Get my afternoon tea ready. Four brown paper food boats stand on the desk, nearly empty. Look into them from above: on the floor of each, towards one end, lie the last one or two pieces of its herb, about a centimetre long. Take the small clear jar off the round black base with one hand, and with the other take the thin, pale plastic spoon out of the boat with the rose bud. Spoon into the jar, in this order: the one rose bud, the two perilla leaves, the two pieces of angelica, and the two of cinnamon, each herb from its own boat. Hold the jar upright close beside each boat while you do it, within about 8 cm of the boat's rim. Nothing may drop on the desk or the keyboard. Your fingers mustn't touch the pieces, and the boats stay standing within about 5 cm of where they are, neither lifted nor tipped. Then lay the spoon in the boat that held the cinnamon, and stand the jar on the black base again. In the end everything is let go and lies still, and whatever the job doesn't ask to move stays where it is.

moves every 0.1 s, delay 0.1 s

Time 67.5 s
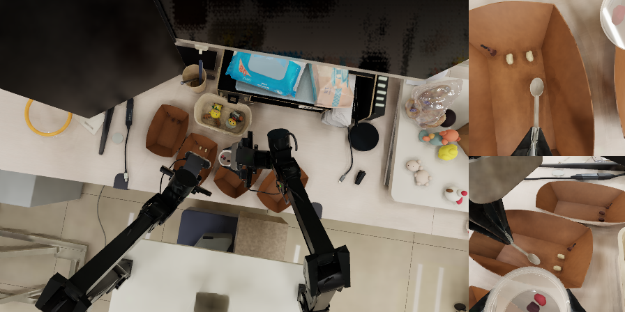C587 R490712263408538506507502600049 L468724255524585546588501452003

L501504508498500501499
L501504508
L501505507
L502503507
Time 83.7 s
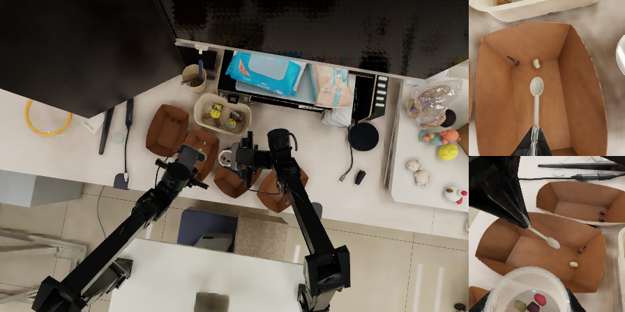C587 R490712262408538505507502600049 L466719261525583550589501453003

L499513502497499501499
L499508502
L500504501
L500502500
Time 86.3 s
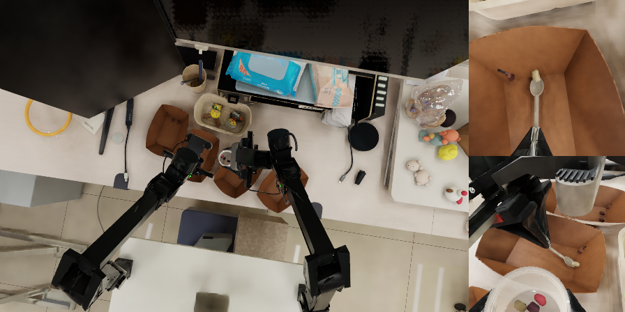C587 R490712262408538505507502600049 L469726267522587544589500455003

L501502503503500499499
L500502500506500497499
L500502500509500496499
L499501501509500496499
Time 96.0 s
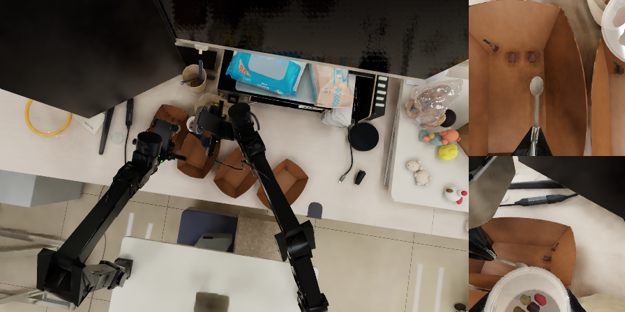C587 R466710289410539521523501597049 L447723279517586549594500467003

L499505507496501502499
L500505506497501501499
L501505506
L502504506
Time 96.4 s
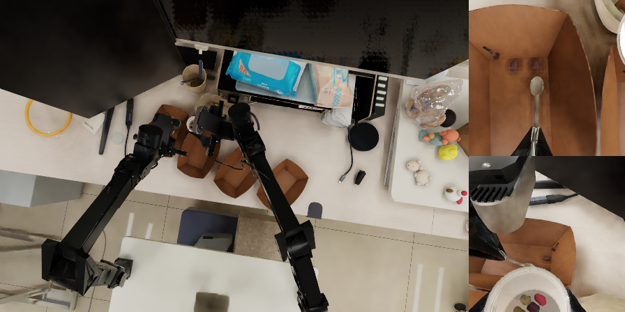C587 R466710289410539521523501597049 L446725282516588545594500466003

L503502507
L503501507
L503501506
L503501506
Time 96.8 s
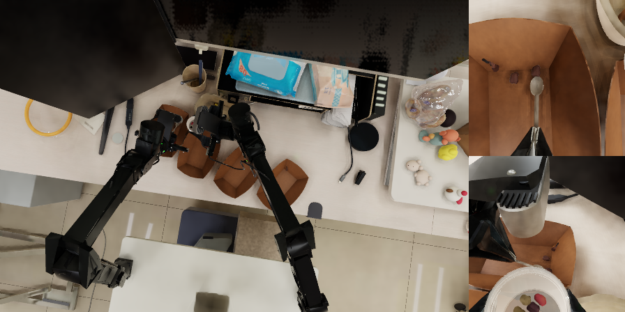C587 R466710289410539521523501597049 L447726285516588545594500466003

L503501506
L503501506
L502501503503500499499
L501501501506500498499
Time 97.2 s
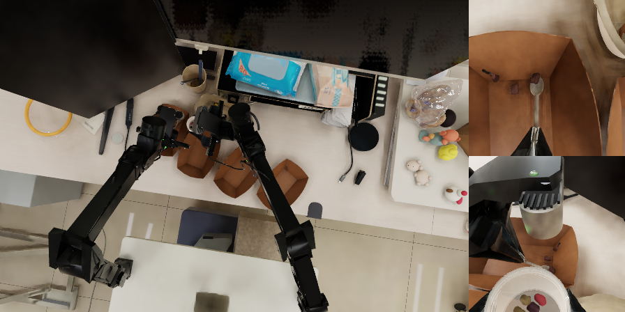C587 R466710289410539521523501597049 L448726287516587546594500466003

L500501500508500497499
L500501500508500497499
L501500501509500497499
L502499502510500496499
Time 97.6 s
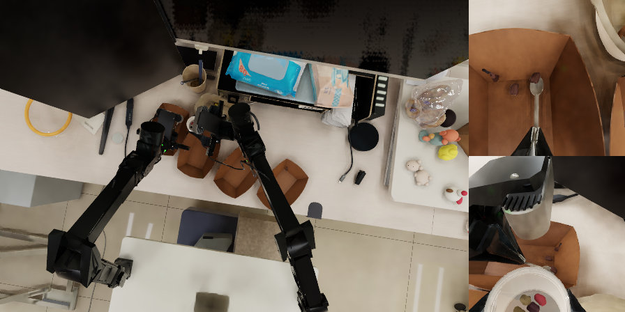C587 R466710289410539521523501597049 L448727287519583553594500466003

L502498503512500496499
L502497504513500495499
L502495505513500495499
L502494505513500495499
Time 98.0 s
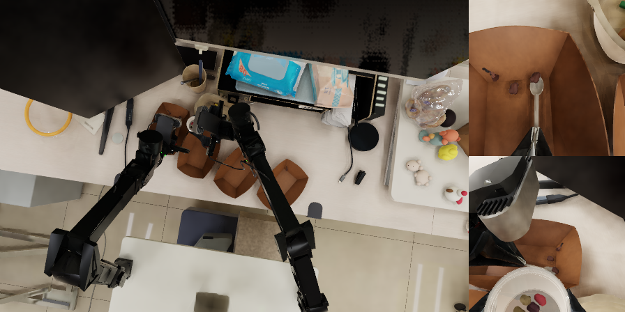C587 R466710289410539521523501597049 L448728287522575563594500466003

L502491505514500495499
L502487504515500494499
L502483503517500494499
L502479503518500493499
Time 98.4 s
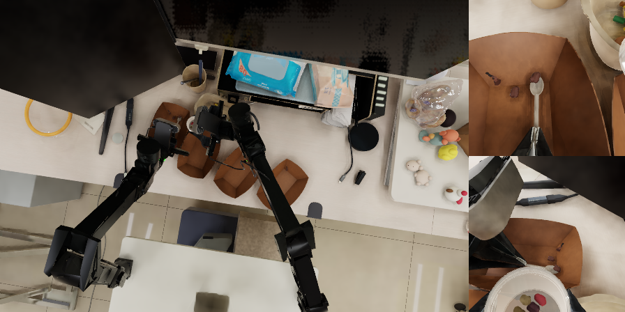C587 R466710289410539521523501597049 L449728288526564573594500466003

L501476503518500493499
L501474502517500493499
L501470500512500495499
L500466499508500497499
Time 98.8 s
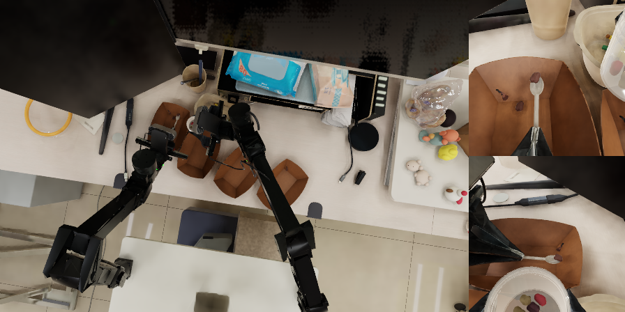C587 R466710289410539521523501597049 L449722288530548583594500466003

L499469498504500498499
L498478496
L498487496
L500490498
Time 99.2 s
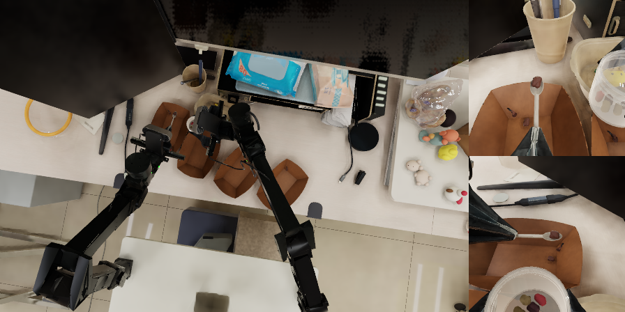C587 R466710289410539521523501597049 L448712287531543585594500466003

L500494499
L500495500
L501496500
L501496500
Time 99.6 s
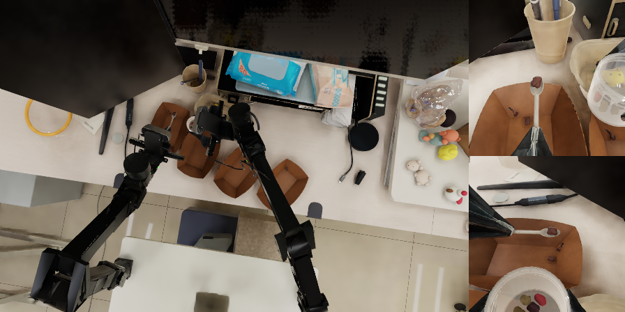C587 R466710289410539521523501597049 L448711287530544584594500466003

L500496500
L500496500
L501497500
L500498500
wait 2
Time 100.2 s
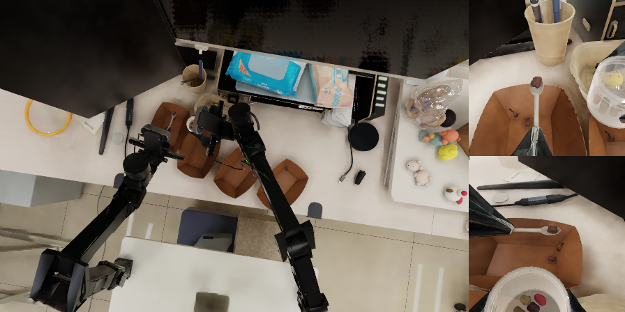C587 R466710289410539521523501597049 L448711287530544585594500466003

hold
hold
hold
L503498499500503500499
L506497497500506500499
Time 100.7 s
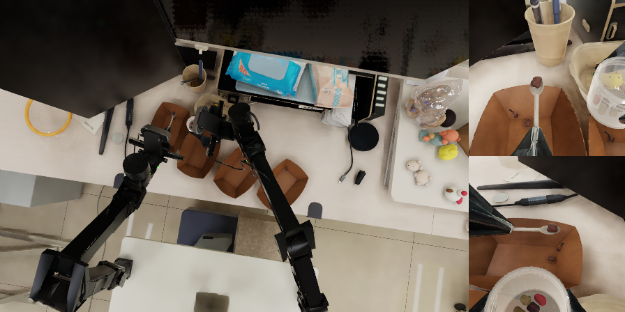C587 R466710289410539521523501597049 L448710287531543585594499466003

L511494493500513501499
L515493490500518501499
L518491489500522501499
L520491488500523501499
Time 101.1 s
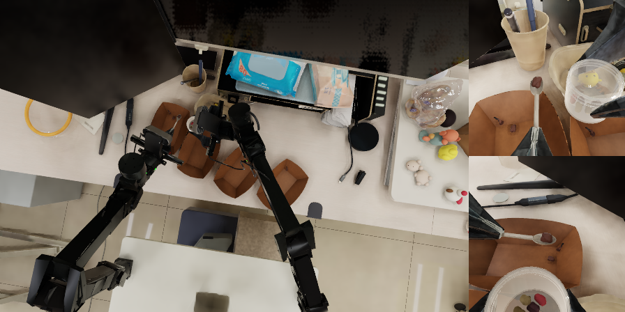C587 R466710289410539521523501597049 L453708284545542579587498451003

L520491489500523501499
L520492489500522502499
L515495491496514499499
L510498492492507497499
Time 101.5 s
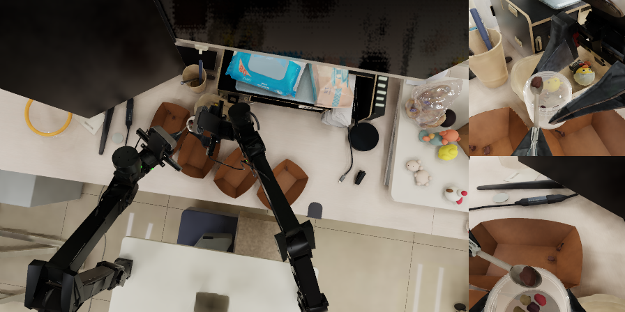C587 R466710289410539521523501597049 L460703281564542565572498430003

L506501494482497489499
L506500494475489482499
L506500494467482473499
L507500494462477466499
